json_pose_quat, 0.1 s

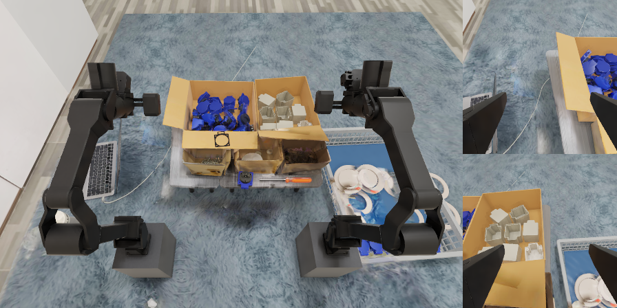R 347 -306 284, 78 1 -63, 0 -100 -2, 86. L 350 306 277, 77 -1 -64, -2 -100 -1, 86. Camera -197 15 822, 55 0 -84, 0 -100 0
{"right": {"position": [0.347, -0.306, 0.284], "rotation": [0.009, -0.903, 0.004, -0.429], "gripper": 0.086}, "left": {"position": [0.350, 0.306, 0.277], "rotation": [0.001, 0.905, -0.010, 0.425], "gripper": 0.086}}

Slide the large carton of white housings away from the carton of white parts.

{"right": {"position": [0.351, -0.306, 0.281], "rotation": [0.008, -0.905, 0.003, -0.426], "gripper": 0.076}}
